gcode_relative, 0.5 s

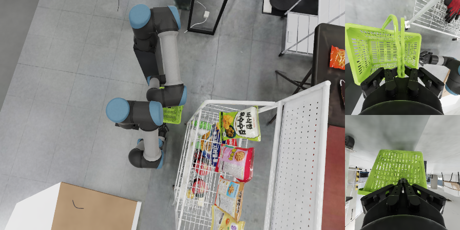R 164 -175 176, 2 96 -27, -100 1 -4, 1. L 190 -16 368, -5 -28 -96, 11 -96 28, 0. Camera 279 -356 1875, -3 16 -99, 99 17 0

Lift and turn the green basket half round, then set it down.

T1 G91 G1 X1.1 Y5.4 Z0.2 A0.3 B-0.1 C-0.9 S0.0
T2 G91 G1 X19.5 Y-1.6 Z-0.3 A1.9 B-3.2 C-15.6 S0.1
